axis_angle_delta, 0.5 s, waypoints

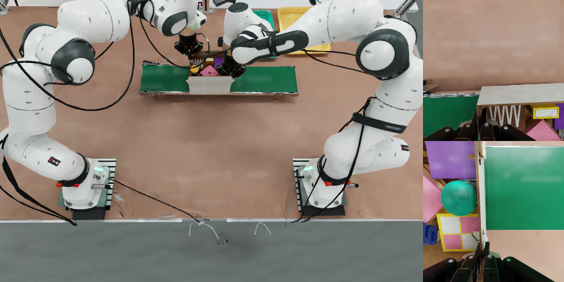R 404 -116 153, -17 0 -99, 0 -100 0, 6. L 538 71 153, 0 0 -100, -2 -100 0, 6. Camera -224 -12 1124, 33 -2 -95, -1 -100 1

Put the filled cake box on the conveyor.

right position: -0.2 0.0 -0.1; rotation: -0.93 0.29 0.21 0.1; gripper: 2.2
left position: -0.2 0.0 -0.1; rotation: 0.03 -0.04 1.00 1.2; gripper: 2.2
